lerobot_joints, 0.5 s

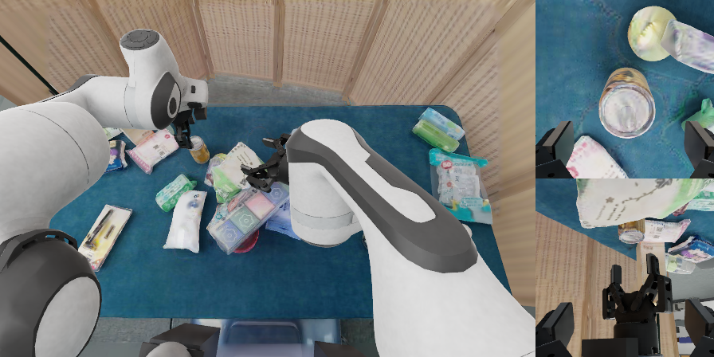R joints 29 -2 0 -135 101 153 14, 517 76 282, 41 74 -53, -87 49 0, 75. L joints 7 21 -3 -109 1 130 37, 624 291 159, 0 0 -100, -98 -19 0, 75. Camera 244 12 848, 36 5 -93, 12 -99 -1
{"right_j1.pos": 28.5, "right_j2.pos": -2.3, "right_j3.pos": -0.3, "right_j4.pos": -134.7, "right_j5.pos": 101.2, "right_j6.pos": 152.5, "right_j7.pos": 13.9, "right_grip.pos": 88, "left_j1.pos": 6.9, "left_j2.pos": 21.2, "left_j3.pos": -3.4, "left_j4.pos": -109.1, "left_j5.pos": 1.3, "left_j6.pos": 130.3, "left_j7.pos": 37.0, "left_grip.pos": 88}

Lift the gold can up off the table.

{"right_j1.pos": 28.9, "right_j2.pos": -0.4, "right_j3.pos": 0.3, "right_j4.pos": -132.7, "right_j5.pos": 105.0, "right_j6.pos": 152.0, "right_j7.pos": 10.9, "right_grip.pos": 88, "left_j1.pos": 6.9, "left_j2.pos": 21.2, "left_j3.pos": -3.4, "left_j4.pos": -109.1, "left_j5.pos": 1.3, "left_j6.pos": 130.3, "left_j7.pos": 37.0, "left_grip.pos": 88}
